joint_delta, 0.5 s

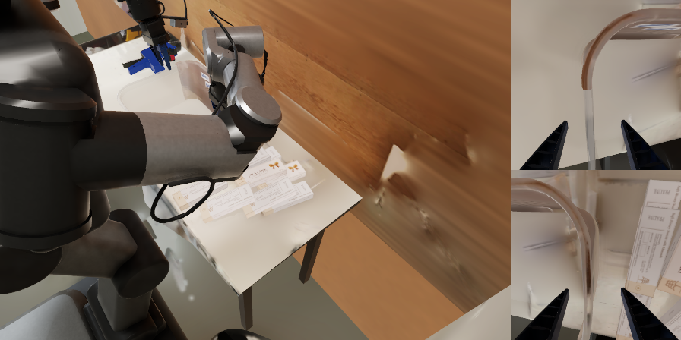R joints -71 -20 57 -74 116 -80 151, 390 70 160, 4 24 -97, 5 -97 -24, 54. L joints -42 70 -35 -61 -86 -79 -83, 392 424 161, 6 -24 -97, -1 -97 24, 54. Camera 28 -535 806, 39 50 -77, 79 -61 0

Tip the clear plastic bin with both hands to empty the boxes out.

R461458499449451473507501 L460559450480563490498501
